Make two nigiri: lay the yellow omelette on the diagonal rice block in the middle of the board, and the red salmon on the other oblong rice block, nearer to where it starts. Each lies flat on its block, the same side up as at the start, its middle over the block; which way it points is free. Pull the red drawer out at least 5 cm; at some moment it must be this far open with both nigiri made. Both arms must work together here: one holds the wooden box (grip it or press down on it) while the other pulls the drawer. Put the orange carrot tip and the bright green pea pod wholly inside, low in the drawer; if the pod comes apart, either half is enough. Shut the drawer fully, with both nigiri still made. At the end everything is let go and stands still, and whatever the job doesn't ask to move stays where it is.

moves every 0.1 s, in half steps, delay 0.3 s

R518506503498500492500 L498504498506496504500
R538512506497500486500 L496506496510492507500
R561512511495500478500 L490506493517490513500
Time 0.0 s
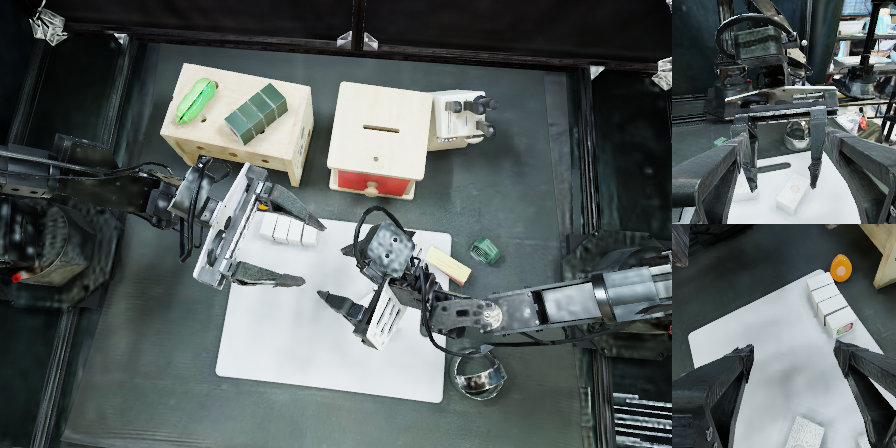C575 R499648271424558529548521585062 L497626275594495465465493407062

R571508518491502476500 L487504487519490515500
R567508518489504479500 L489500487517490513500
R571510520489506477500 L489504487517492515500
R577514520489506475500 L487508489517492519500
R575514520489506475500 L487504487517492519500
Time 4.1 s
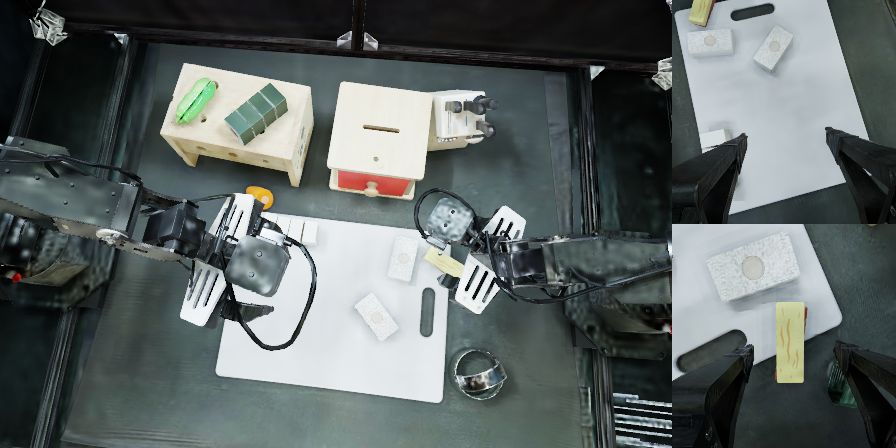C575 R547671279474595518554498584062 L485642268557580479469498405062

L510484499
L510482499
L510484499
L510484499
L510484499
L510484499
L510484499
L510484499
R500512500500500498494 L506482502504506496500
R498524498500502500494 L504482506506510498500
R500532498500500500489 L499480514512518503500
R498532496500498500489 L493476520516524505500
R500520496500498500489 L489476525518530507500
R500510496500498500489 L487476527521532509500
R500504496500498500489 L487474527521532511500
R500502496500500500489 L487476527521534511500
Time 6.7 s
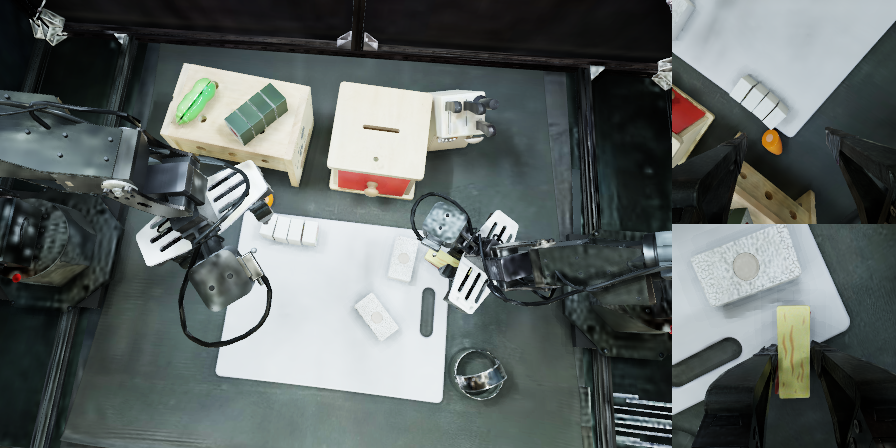C575 R547677280475595518555498583024 L472638284520598493413514452062

R433452452500516504500 L485480525519530509500
R427472446500518504500 L489482519517526509500
R425486444500518502500 L491482517516524507500
R425490444502518502500 L493480516516526505500
R425490444502518502500 L493482514516526507500
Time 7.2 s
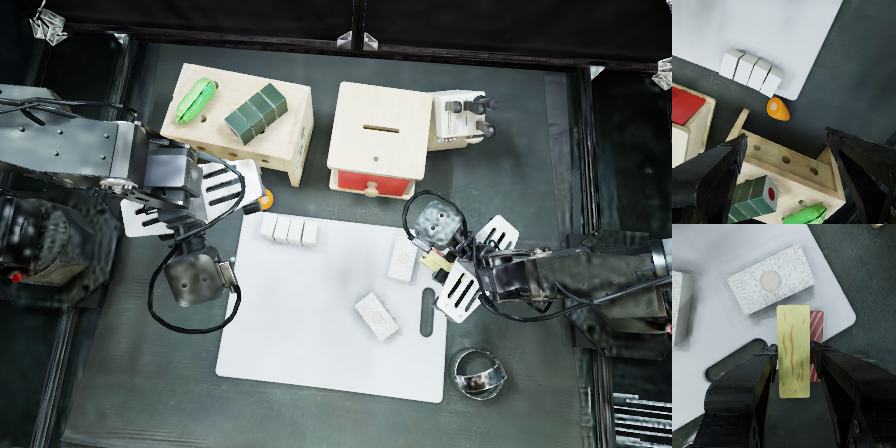C575 R539668274478595521565498576024 L467636291509599505404510475062

R427490444502516502500 L493480514514524505500
R450490461502508502500 L496482508508516502500
R456492466500508504500 L496482508510518501500
R454492466500510504500 L495480510512520503500
R454492464500512504500 L493480510512520503500
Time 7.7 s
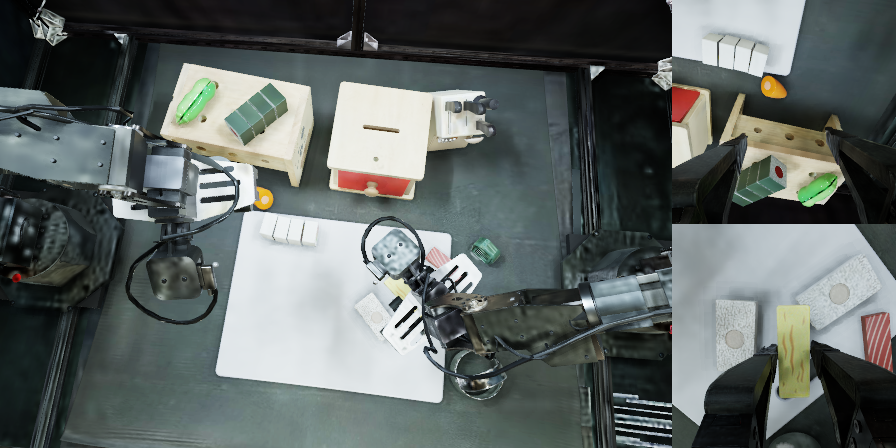C575 R526668265483595525576497565024 L464635295504599514400505492062

R464490470500506504500 L494482506510516501500
R475496477 L494482506508514500500
R481500481 L494486506508514502500
R481502483500498504500 L492488504506512502500
R483498483 L494492500504510502500
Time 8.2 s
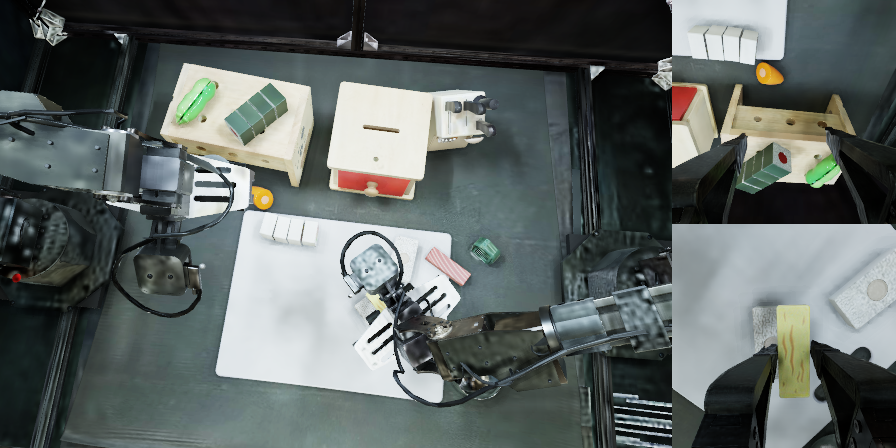C575 R520670261484595527581497558024 L463634297502598521400501504062

R487498485 L496492498504506502500
R487498487 L496490498502506500500
R489502487 L496492496
R491504486 L498492498502506500500
R493500488 L498494498
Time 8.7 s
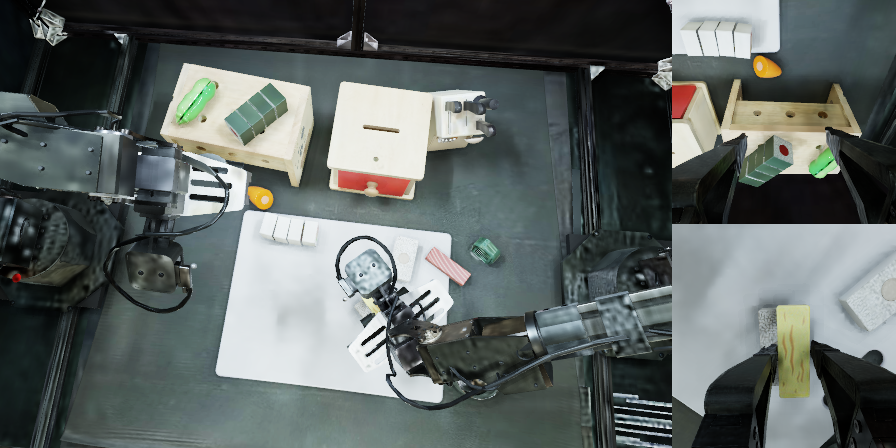C575 R518673260485595527582497558024 L462633299501597524400499509062

R497496488 L498494496
R497494488 L498494496
R497492490 L498494496
R497490490 L500492496
R497492490 L500494496
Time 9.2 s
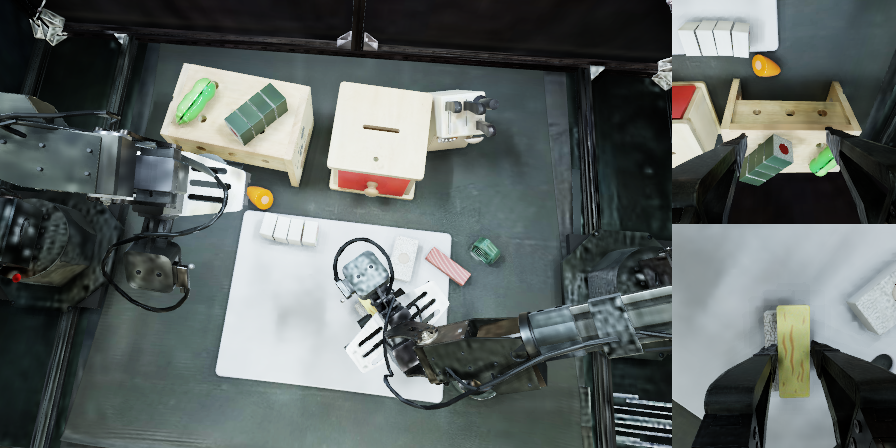C575 R517674259484595527581498558024 L462633299501597525401499510062

R497492490 L500494496
R497492490 L500492496
R499492490 L498494496
R497492490 L498494496
R497492490 L500492496
R497492490 L498492496
R497490490 L500492496
R497492490 L500492496
R497492490 L500494496
R497492490 L500494496
R497492490 L500492496
R498492492 L498492496
R498492494 L500494496
R498492496 L500494496
R498490496 L500492496
R498492496 L498494496
R498492498 L498494496
R498492496 L498494496
R498492496 L498494496
R498492496500500502533 L500494496
R498492498500500500533 L500494496
R498492496500500500522 L500496496
R496492496 L500494500
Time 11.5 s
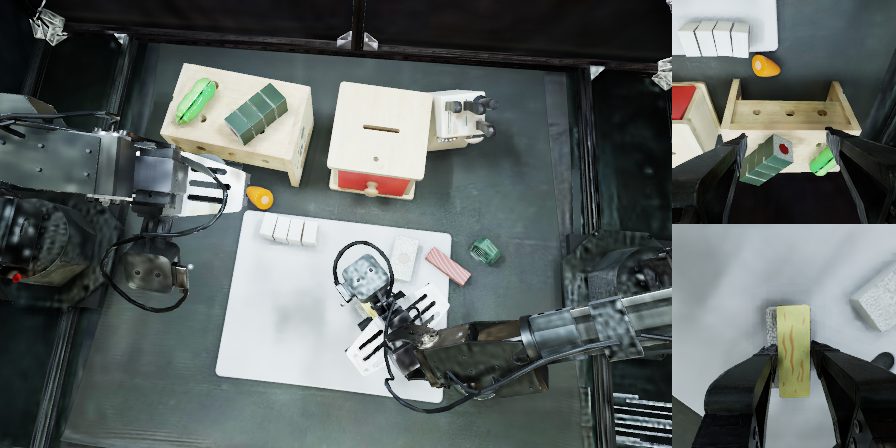C575 R517674259483595527581498559034 L462633299502597525401499511062

R494492496 L500496498
R494492494 L500496498
R494492494 L500496498
R494492494 L500496500
R494490494 L500496498
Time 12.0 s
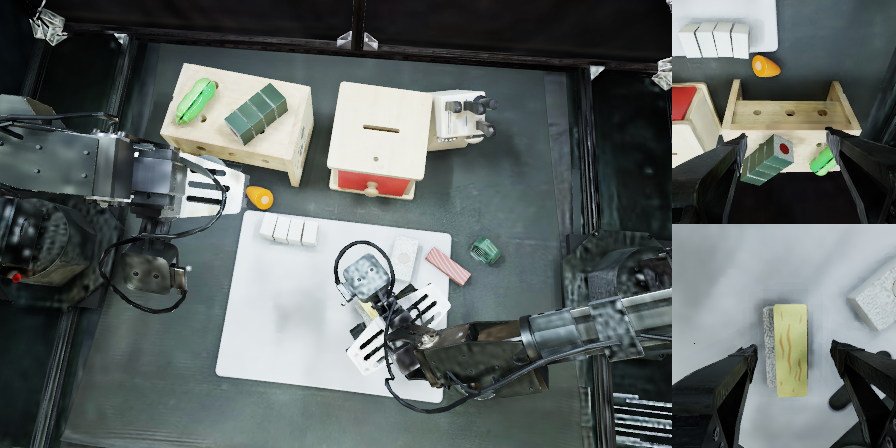C575 R518674259484595527581497558056 L462632298502597525401499511062

R496470496 L500496498
R498448498 L500496498
R519444515498492504500 L502496498
R538448532498484506500
R542466536498486506500 L500496498
R548480543498488504500
R559488549500486502500
R565492553500484502500
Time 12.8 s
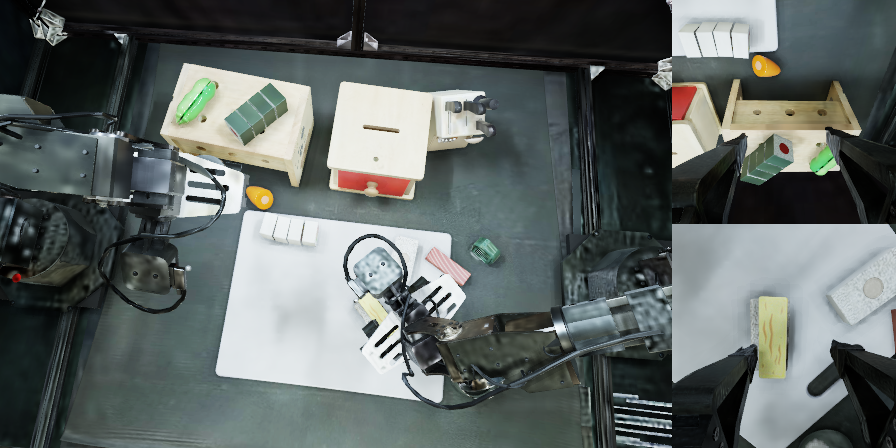C575 R524667262482595526577497564056 L462632298502597525401499511062

R546492538500490502500
R546496538498490502500 L500496500
R552500541498486500500
R557498547498488502500
R542498536498494502500
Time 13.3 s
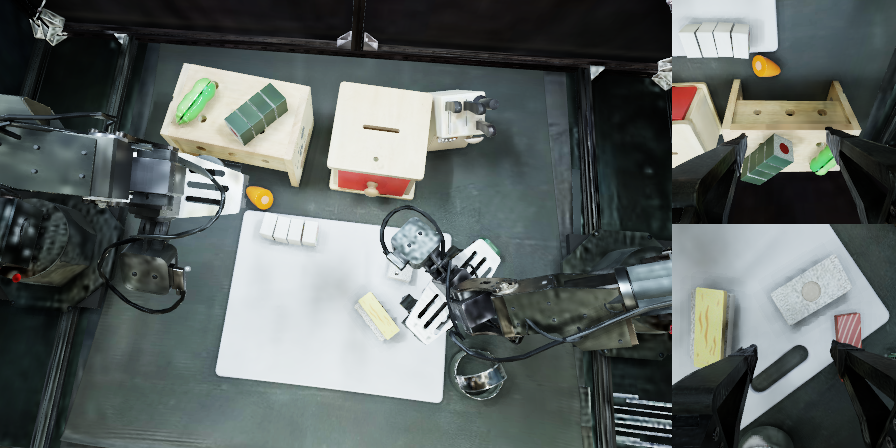C575 R535666270479595523569497573056 L462632298502597525401499512062

R531512524500496502500
R523522519500496500500
R521524517500494500500
R517520517
R511512511
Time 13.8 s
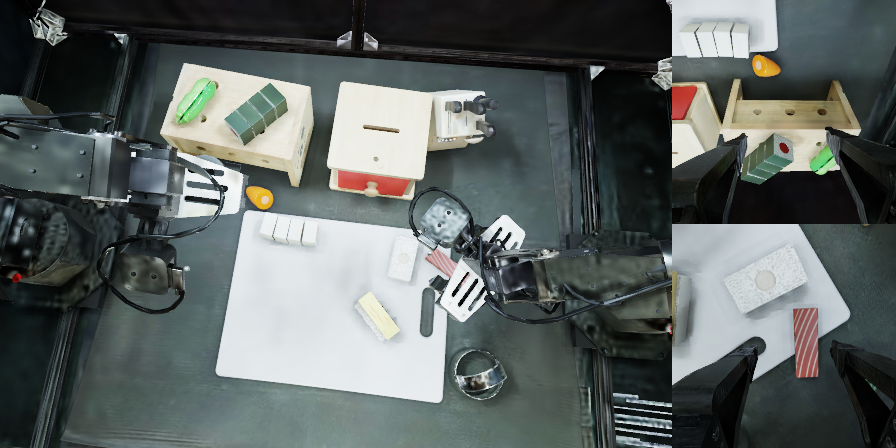C575 R544668277477595521563498577056 L462632298502597525401499512062

R506512508
R504514506
R502516504
R504520504
R504522504
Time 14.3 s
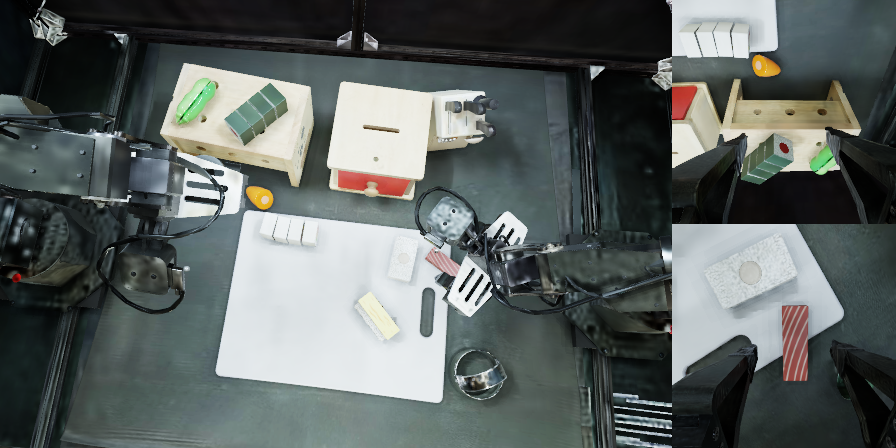C575 R546671279476595521562499579056 L462632298502597525401499512062

R502518506
R504512504
R504508504
R504506506
R502504506
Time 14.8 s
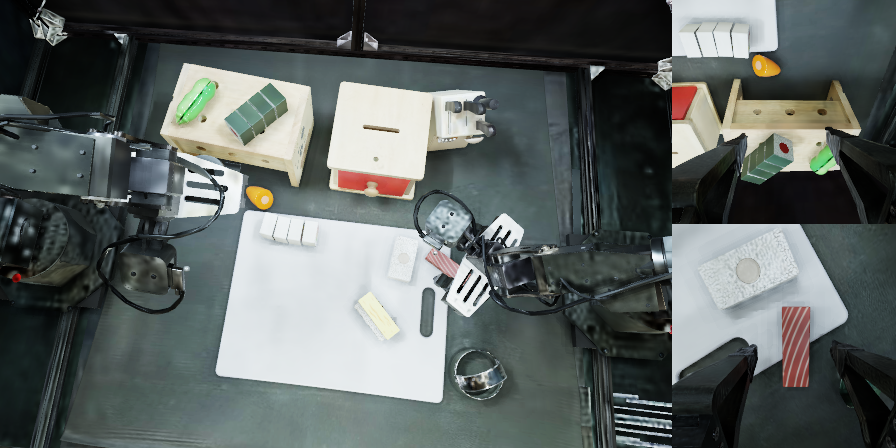C575 R546674279475595521561499579056 L462632298502597525401499512062

R502504506
R502504504
R502504504
R504506504
R502504504
R502504504
R502504504
R502504504
R502504504
R502504504
R502504504
R502504504
R502504504
R502504504
R502504504
R502504504
R504504504
R502504502
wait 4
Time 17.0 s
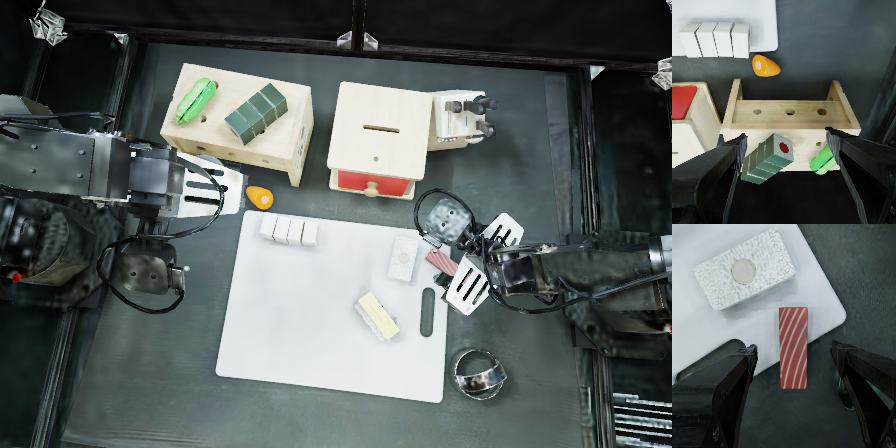C575 R546675279476595521562498578056 L462632298502597525401499512062

R500512502500500500494
R498522504500500500494
R496528504500500500489
R496528506500500500489
R498518504500500500489
R500508502500500500489
R500500500500500500489
R502500500500500500489
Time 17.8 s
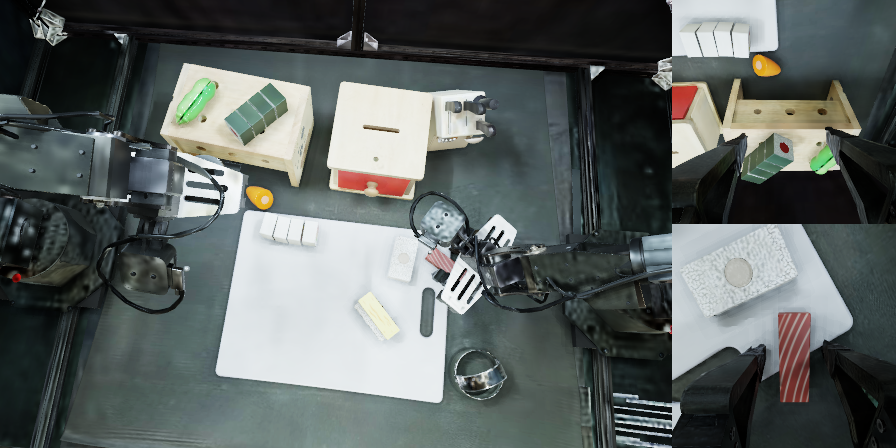C575 R546680280476595521562498579039 L462632298502597525401499512062

R502500500500500500489
R502500500500500500489
R500500500500500500489
R500500500500500500494
R502476500500500500494
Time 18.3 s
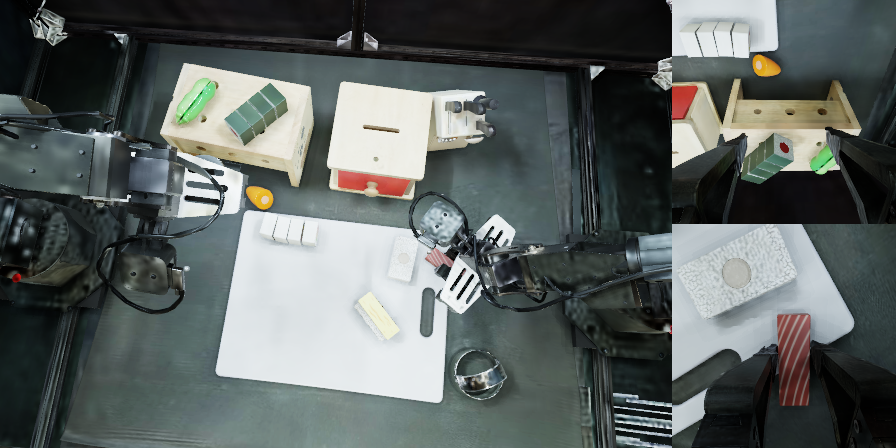C575 R546680280476595521562498579024 L462632298502597525401499512062

R500452500500500500494
R488434503500504502504
R474428503500508504500
R470444504500522504500
R472462502500534504500
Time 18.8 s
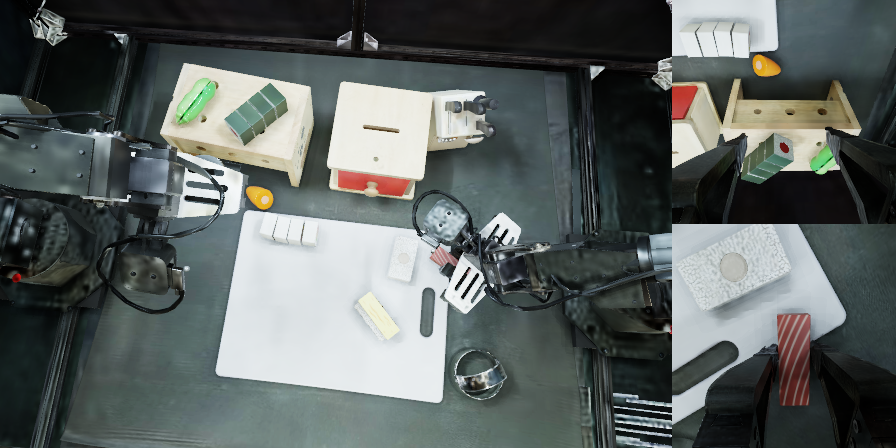C575 R547675280478595521562497578023 L462632298502597525401499512062

R474476501500542504500
R472482498502540502500
R470486498502540502500
R470488498502540502500
R470488498502540502500
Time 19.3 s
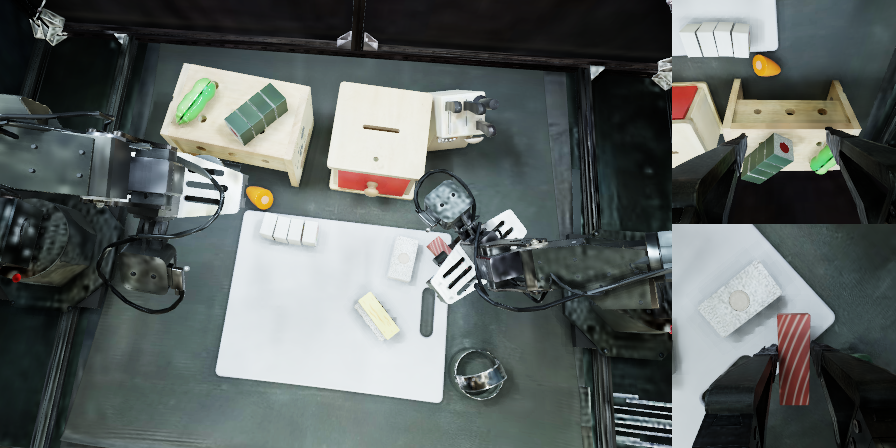C575 R543668282484595526582498558023 L462632298502597525401499512062

R468490500502540502500
R468490498502540502500
R466490498502540502500
R466490498502540502500
R468490498500540502500
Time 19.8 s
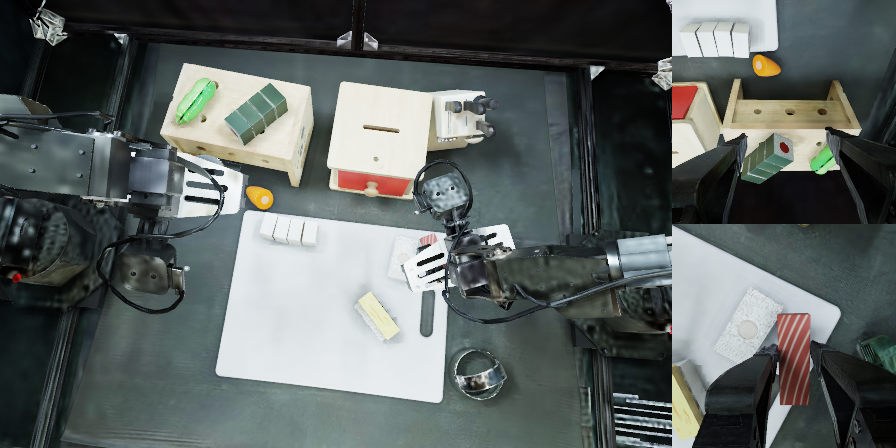C575 R538668283494595531596498526023 L462632298502597525401499512062

R470490496500542502500
R470492498500542502500
R474494497502540502500
R478496499502538502500
R482502499500524502500
